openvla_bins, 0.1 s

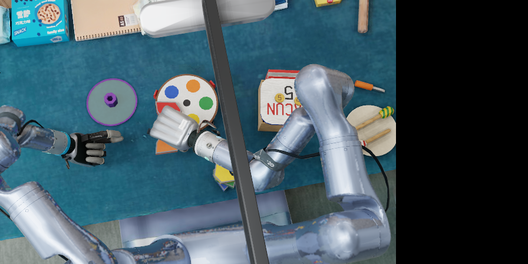R -69 23 1095, -13 38 91, -89 -45 7, 55, tips -12 94 129, -22 136 148, -29 85 92, -45 83 82, -60 78 70. L -206 11 1149, 92 -37 11, -1 27 96, 25, tips -3 94 114, 16 115 143, 19 66 66, 34 65 59, 50 71 53. Camera 1221, 0 -29 -96

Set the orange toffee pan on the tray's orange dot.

132 115 127 126 135 146 108 128 128 128 128 128 128 128 128 128 128 128 128 128 128 128 128 128 128 128 128 128 84 128 128 128 128 128 128 128 128 128 128 128 128 128 128 128
